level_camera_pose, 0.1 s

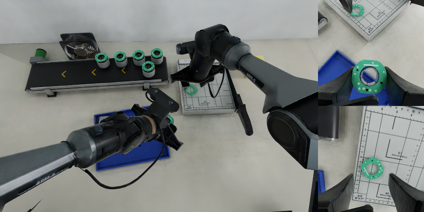R 113 546 363, -3 100 9, 98 1 22, 53. L 21 526 214, 40 82 41, 73 -1 -69, 43. Camera 589, 0 89 46, 100 0 0
R528636341497600509598501522053 L505631303540582541573499431043

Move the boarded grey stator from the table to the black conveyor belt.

L500632311535583544579499438037
